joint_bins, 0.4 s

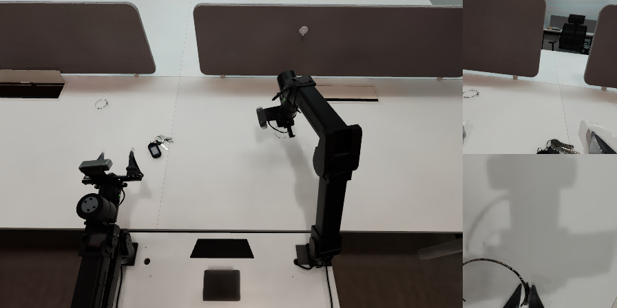R joints 11 119 106 -63 1 -88, 450 -214 78, 19 4 -98, 97 17 20, 4. L joints 1 1 6 1 -1 -5, 242 311 196, 100 4 5, 4 -99 10, 86. Camera -135 -25 864, 50 0 -87, 0 -100 1

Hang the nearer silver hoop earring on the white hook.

113 98 96 185 122 220 0 128 128 128 128 128 128 255
